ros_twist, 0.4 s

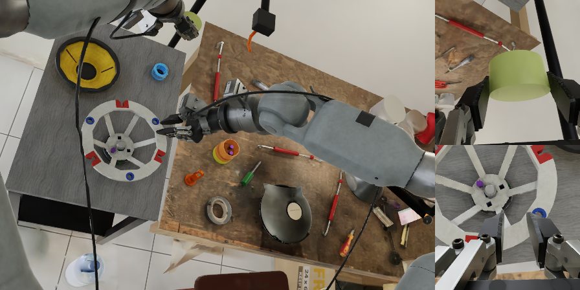R 466 24 129, 5 51 -86, 99 -13 -2, 25. L 699 27 217, 45 -54 -71, 77 64 0, 55. Camera 82 235 926, 40 -37 -84, 11 -89 44

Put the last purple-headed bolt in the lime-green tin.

right_twist: {linear: {x: -0.079, y: 0.124, z: -0.019}, angular: {x: -0.14, y: -0.11, z: 1.00}}
right_gripper: {position: 0.026}
left_twist: {linear: {x: 0.000, y: 0.000, z: 0.000}, angular: {x: 0.00, y: 0.00, z: 0.00}}
left_gripper: {position: 0.014}
